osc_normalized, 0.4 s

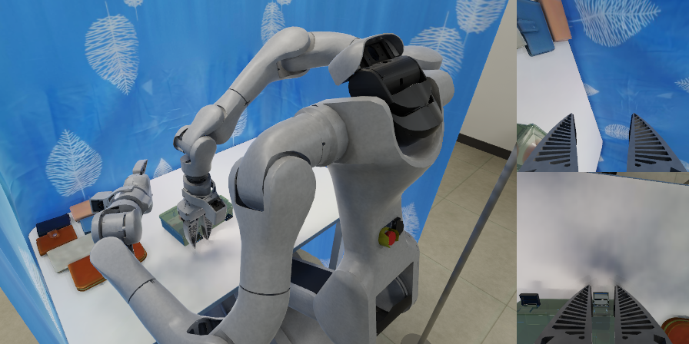R 348 179 30, 12 1 -99, -11 99 0, 39. L 524 236 177, 81 -50 -31, 26 -16 95, 94. Camera -309 504 756, 63 -53 -56, -64 -77 0

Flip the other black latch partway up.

[-0.004, -0.003, -0.053, 0.069, -0.581, 0.005, 0.33, 0.000, 0.000, 0.000, 0.000, 0.000, 0.000, -0.58]
